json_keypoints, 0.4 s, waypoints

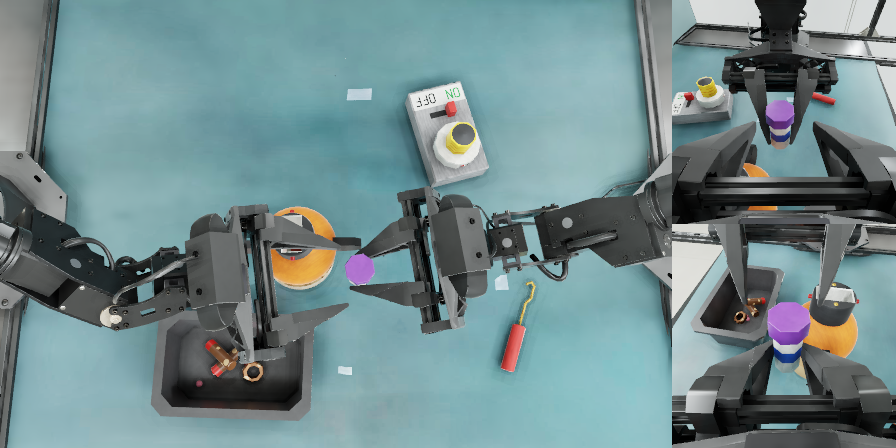R -72 -6 131, -14 91 -38, 99 16 1, 23. L -82 31 178, 13 -94 -31, -99 -14 1, 56. Camera -151 35 781, 20 -2 -98, 0 -100 2
{"right": {"points": [-54.6, -115.7, 177.4, -93.0, -9.7, 131.1, -50.6, -2.9, 131.4]}, "left": {"points": [-97.1, 144.4, 214.9, -119.3, 26.1, 178.4, -44.4, 36.3, 177.8]}}

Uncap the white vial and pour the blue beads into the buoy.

{"right": {"points": [-59.9, -113.9, 186.8, -88.4, -5.0, 144.2, -68.7, -1.6, 144.3]}, "left": {"points": [-91.5, 129.3, 207.5, -113.1, 10.7, 171.0, -37.6, 21.7, 170.4]}}
